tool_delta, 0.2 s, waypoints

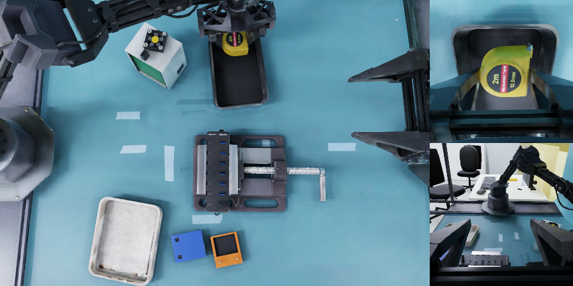R 184 484 155, -100 -3 0, 0 -3 100, 70. L 20 752 396, -2 100 -2, 99 2 11, 54. Camera 806, -3 98 22, 100 3 0

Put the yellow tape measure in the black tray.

R500500500500500500500 L500500498496502500480
